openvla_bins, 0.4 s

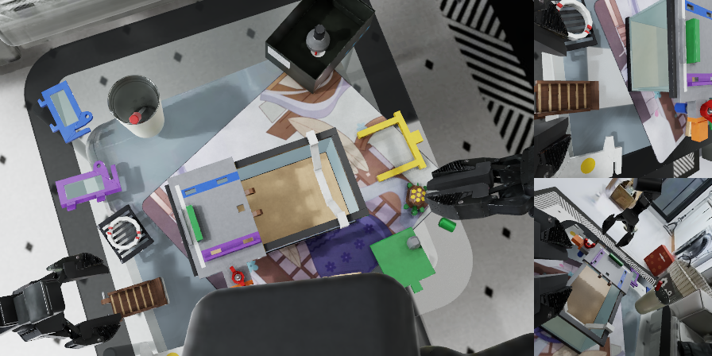R 228 18 893, -88 10 46, 29 -65 70, 16. L -251 188 1087, 65 -5 76, 31 93 -20, 68. Camera 1174, 0 -21 -98

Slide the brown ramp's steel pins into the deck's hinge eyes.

128 128 128 128 128 128 50 118 140 139 128 130 128 209
